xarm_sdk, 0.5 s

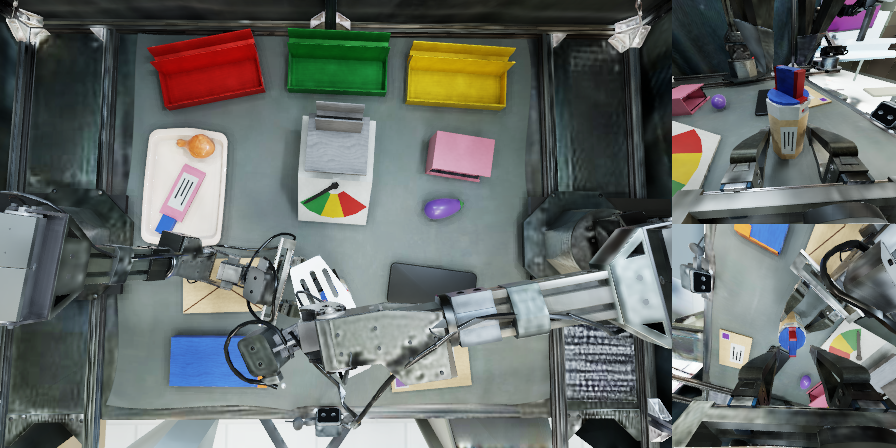R -87 -8 149, 0 2 -100, 90 43 1, 41. L -87 -3 51, -26 -95 -15, -97 26 1, 52. Camera -10 -1 705, 7 -2 -100, 0 -100 2
right.set_servo_cartesian([-86.8, -7.6, 148.8, 179.7, -0.9, 115.2])
right.set_gripper_position(531)
left.set_servo_cartesian([-86.8, -2.7, 50.5, 174.3, -81.3, -99.4])
left.set_gripper_position(665)

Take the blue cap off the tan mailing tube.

right.set_servo_cartesian([-87.4, -10.0, 128.0, 180.1, 0.0, 115.2])
right.set_gripper_position(463)
left.set_servo_cartesian([-87.1, -3.1, 50.3, 171.4, -81.3, -96.5])
left.set_gripper_position(513)
